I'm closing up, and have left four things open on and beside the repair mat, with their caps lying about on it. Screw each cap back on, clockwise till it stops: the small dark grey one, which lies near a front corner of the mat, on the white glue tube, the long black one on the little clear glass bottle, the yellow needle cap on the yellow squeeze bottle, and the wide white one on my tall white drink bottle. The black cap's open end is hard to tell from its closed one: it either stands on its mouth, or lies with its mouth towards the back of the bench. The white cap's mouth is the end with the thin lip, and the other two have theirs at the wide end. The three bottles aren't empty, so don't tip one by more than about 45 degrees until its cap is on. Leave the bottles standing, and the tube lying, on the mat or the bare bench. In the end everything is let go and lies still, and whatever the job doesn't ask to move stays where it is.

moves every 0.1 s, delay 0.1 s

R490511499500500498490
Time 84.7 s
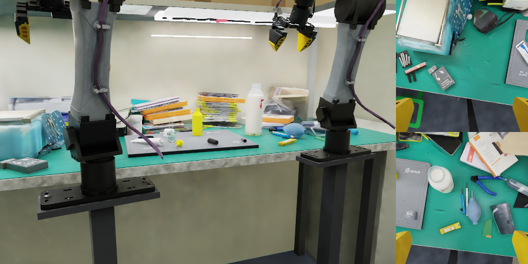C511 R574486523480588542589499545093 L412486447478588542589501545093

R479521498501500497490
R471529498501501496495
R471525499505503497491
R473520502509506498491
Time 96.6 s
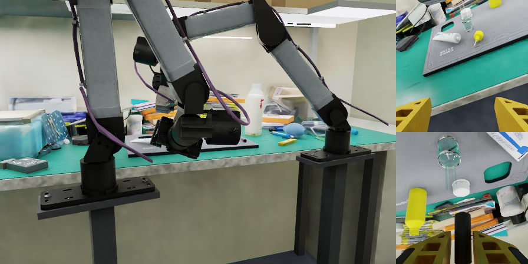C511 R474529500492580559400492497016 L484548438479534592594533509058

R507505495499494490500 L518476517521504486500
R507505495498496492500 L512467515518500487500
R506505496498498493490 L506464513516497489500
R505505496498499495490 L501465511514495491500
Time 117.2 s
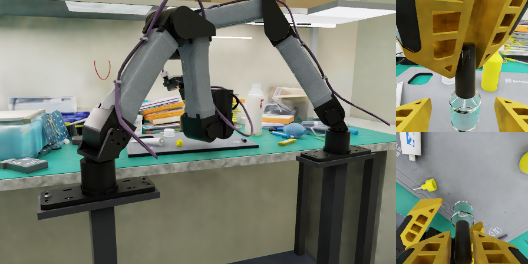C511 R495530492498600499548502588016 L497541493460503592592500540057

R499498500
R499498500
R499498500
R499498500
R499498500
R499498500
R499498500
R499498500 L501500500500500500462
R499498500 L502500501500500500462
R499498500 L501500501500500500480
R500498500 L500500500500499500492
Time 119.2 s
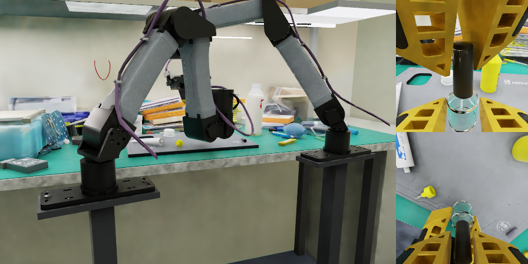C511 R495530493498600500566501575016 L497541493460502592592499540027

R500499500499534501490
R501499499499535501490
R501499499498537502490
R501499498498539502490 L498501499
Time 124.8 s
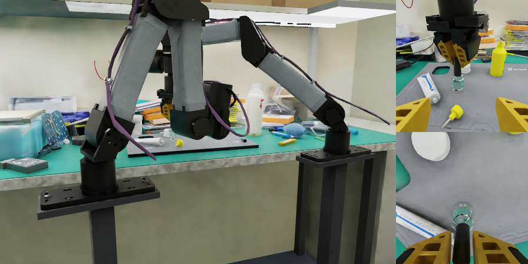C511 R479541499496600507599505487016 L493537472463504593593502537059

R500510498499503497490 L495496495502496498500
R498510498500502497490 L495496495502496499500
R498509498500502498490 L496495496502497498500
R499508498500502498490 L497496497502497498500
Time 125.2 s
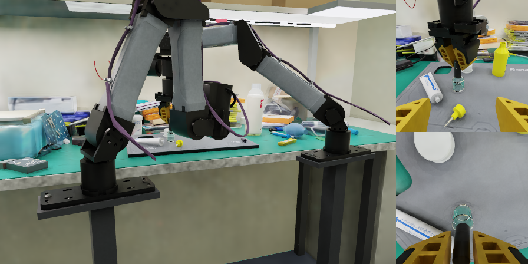C511 R477544499497600508599504487016 L492537471461503592592502539059

R501506498499502498490 L498497499
R501506498499502498490 L500497500
R501506498499502498490 L501498501
R501506498499502498490
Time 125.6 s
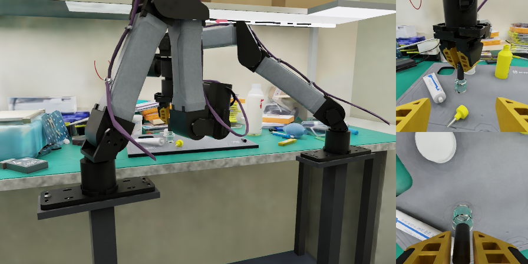C511 R477544499497600508599504487016 L491536470459503591591501541059

R501506498499502498490 L502499501
R501506498499502498490
R501506498 L502499501
R501505498
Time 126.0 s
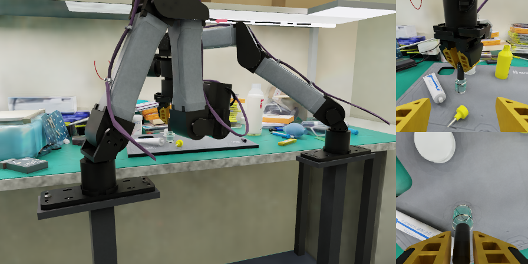C511 R477544499498600508599504486016 L491536470459503591591501541059

R501505498
R501505498
R501505499
R501505498
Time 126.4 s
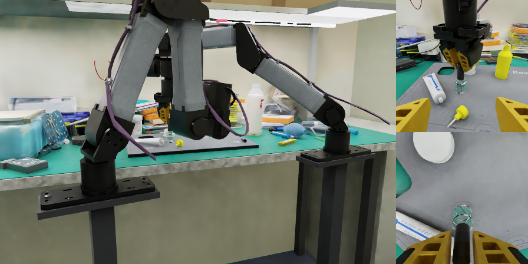C511 R477544499498600508599503485016 L491536470459502591591500541059

R501505498
R501504499499500499540 L509509492496502500500
R501503499499500499540 L518518483493504500500
R501501499499500499529 L521526477490505501500
R500490500 L516526469490505505506
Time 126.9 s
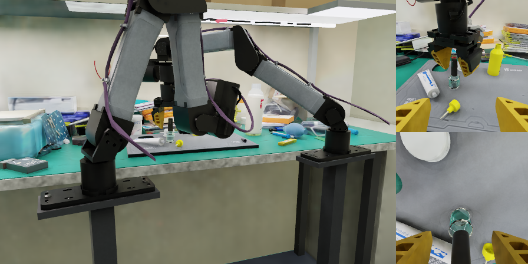C511 R478549498501600507599500485054 L497536468464505593593497537059

R499482501501500504500 L507525462490505510506
R499479502501500504500 L501519459491504512500
R499479502501500504500 L508516471494505512500
R499480502501500504500 L516514484496506512500
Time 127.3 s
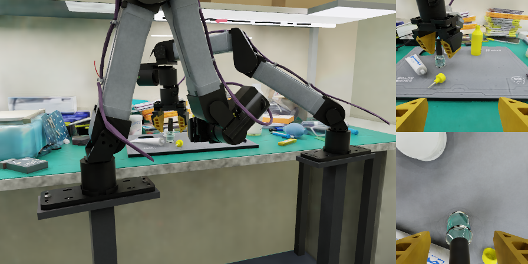C511 R478550498503600506599498485056 L506541457474513596596499526064

R498480502501500504500 L520514492497507512500
R498473502501500506500 L526509504501509512500
R498466501502500507500 L532503513504511511500
R499467500502500507500 L530498515505510509500
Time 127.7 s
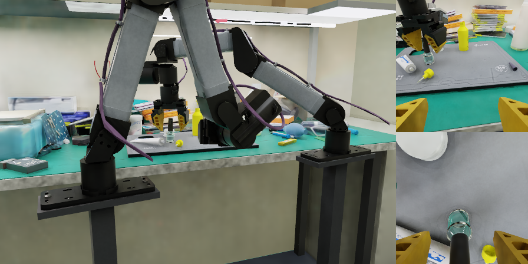C511 R478548498502600507599500485056 L514542455482512598598505518064

R499464500502500507500 L517498511504507507500
R500465499502500507500 L507499506502505505500
R502474487508503502494 L500503504501503505500
R505482475515506497494 L497510503499502506500
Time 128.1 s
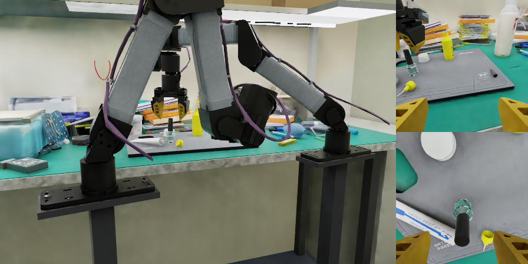C511 R477539498495599509599506485056 L522539457488507599599506511064

R508494466521508493490 L495514502498501506500
R511506463524510490493 L494517502497501507500
R514516473525510490491 L494516502498501506500
R514517486525511492495 L495511502498500505500
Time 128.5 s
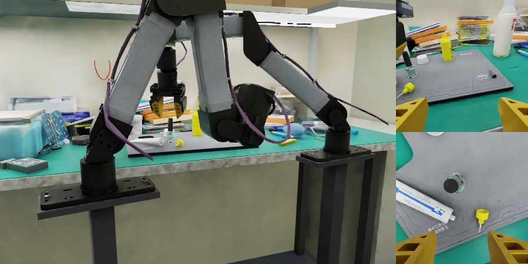C511 R478537484502597525599503483044 L521540457489507599599508510064

R513516495523510494500 L498505501
R510513501520508497500
R510515503517506496500
R508516503515504496500
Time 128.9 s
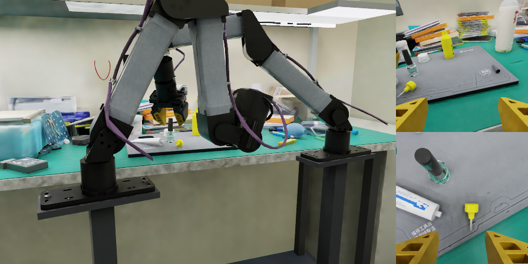C511 R481541478510591541597500476040 L520542458489507599599511510064

R504514501513502497500
R505516501511501497500
R506519501510501496500
R505520501510501496500 L501498500
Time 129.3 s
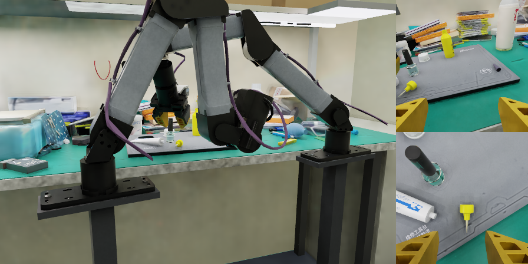C511 R482542476512587548597501474040 L520542458489508599599513510064

R502518501510501497500 L501497500
R502519501509500497500 L501497500
R503520503507500496500 L501496500
R503520505506500495500 L501496500
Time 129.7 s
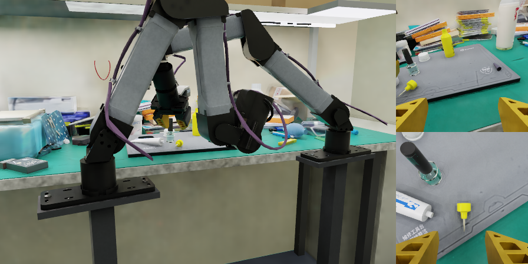C511 R483543475512584552596503474040 L520543458489508599599513510064

R502519506505500496500 L501496500
R502519506505500496500 L501496500
R502519505505499496500 L501496500
R501518504504499496500 L501497500
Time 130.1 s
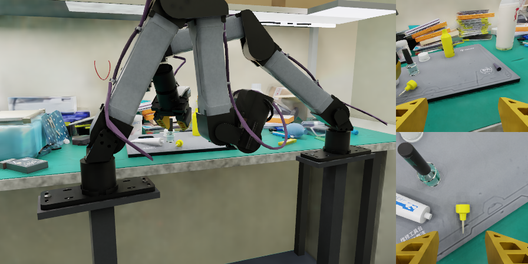C511 R483544475513583554596502473040 L520543458489508599599513510064

R500513503502500497500 L501498500
R499506501
hold
R498496500
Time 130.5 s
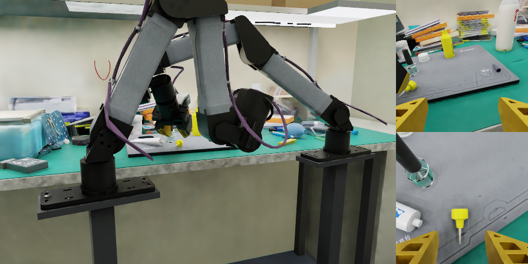C511 R484549476516581556596499474040 L520542458489508599599512510064

R499496500
R499496499
R499496499
R499496499
R499496500
R499496500
R499496499
R499496500
R500497500
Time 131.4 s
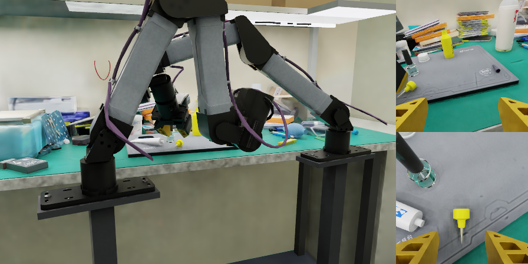C511 R484548476516581556596500474040 L520542458489508599599512510064

R501498499
R501498500
R501498500
R501498500
R502499500
R502499500
R502499500
R502499499
R502499500
R503506503
R504511506498499500500
R504515509
R500512508498499502500
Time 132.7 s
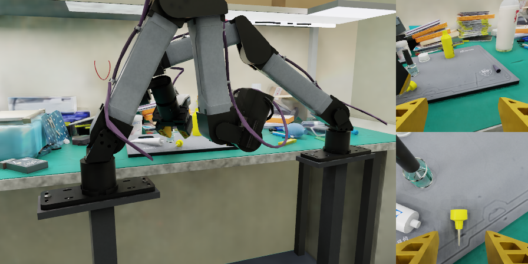C511 R485550476518581556596497474040 L520542458489508599599512510064

R494507509497499505500
R493505508497499506500
R495505507497499506500
R495505506497499506500
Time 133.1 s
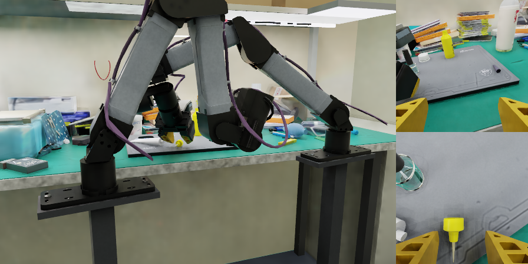C511 R486554478518581555597496474040 L520542458489508599599512510064

R494505506497499505500
R493504506498499505500
R494502505498500505500
R495502504499500504500
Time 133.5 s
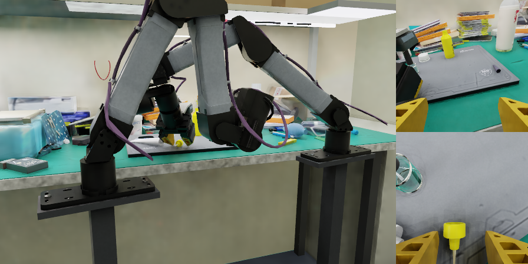C511 R486556480517582554597497475040 L520542458489508599599512510064

R496500503499500504500
R495499503499500504500
R496499503499500504500
R496499503499500504500
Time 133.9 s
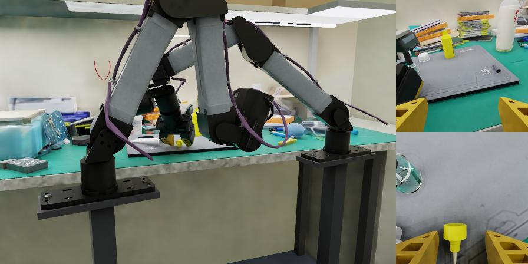C511 R486556480516583554597497475040 L520542458489508599599512510064

R496499503499500503500
R496498502
R497499500
hold
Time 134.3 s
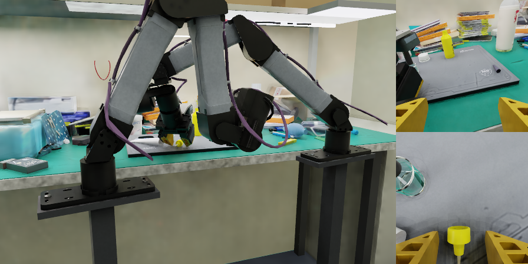C511 R485556481515583553597499474040 L520542458489508599599512510064

hold
hold
hold
R500499500500500500473
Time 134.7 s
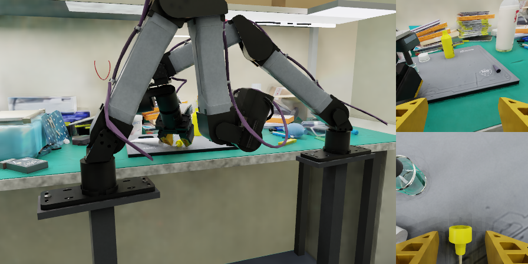C511 R485556481514583553597500475040 L520542458489508599599512510064

R500499500500500500473
R500499500500500500486
R500499500500500500494
R500499500500500500494
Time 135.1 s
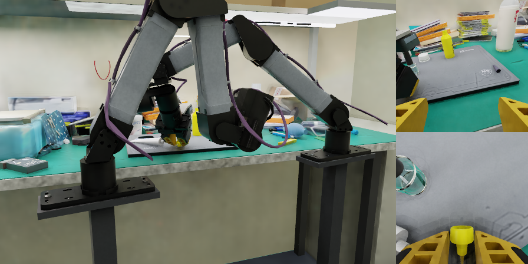C511 R485556481514584553597500475020 L520542458489508599599512510064

R500499500500500500494
R500499500500500500504
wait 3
R502493502500493496500
R504487505500486492500
R506483509500481488500
R510484511501478485500
R513488514502477482500
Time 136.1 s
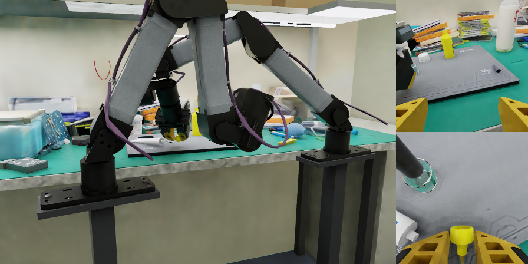C511 R484552481510584553599496487020 L520542458489508599599512510064

R515491516502476480500
R513491517503476480500
R513491518503476480500
R513490518504476480500
